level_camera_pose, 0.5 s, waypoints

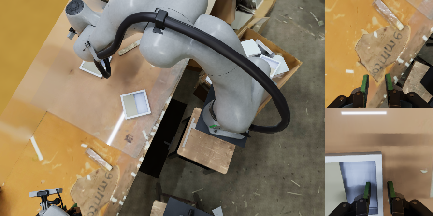R -304 988 518, 0 100 1, 40 0 91, 32. L -307 775 -159, -4 98 19, 98 0 18, 32. Camera 1007, 0 97 23, 100 0 0
R424747379500600501540500591032 L423694210496598519598500518032

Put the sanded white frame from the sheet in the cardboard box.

R424747379500600500540500592000
